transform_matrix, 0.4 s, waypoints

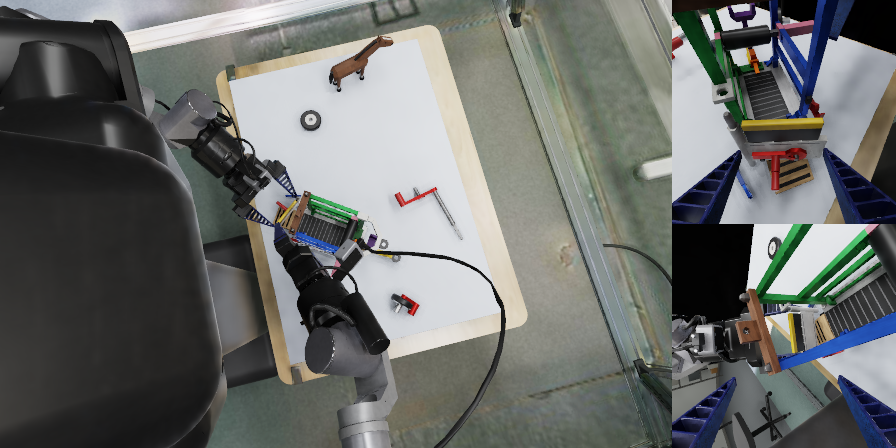R 151 75 156, -15 78 -60, 27 -55 -79, 103. L 141 164 55, 51 -68 -52, -79 -61 3, 82. Camera 211 -50 995, 4 16 -99, 97 -24 0
right matrix: 0.950 0.275 -0.149 0.151 0.283 -0.552 0.784 0.075 0.133 -0.787 -0.602 0.156; gripper: 0.103
left matrix: 0.341 -0.788 0.513 0.141 -0.396 -0.615 -0.682 0.164 0.853 0.029 -0.522 0.055; gripper: 0.082

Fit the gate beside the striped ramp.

right matrix: 0.952 0.272 -0.140 0.151 0.275 -0.561 0.781 0.075 0.134 -0.782 -0.609 0.156
left matrix: 0.340 -0.788 0.513 0.146 -0.395 -0.615 -0.683 0.159 0.853 0.030 -0.520 0.056; gripper: 0.042
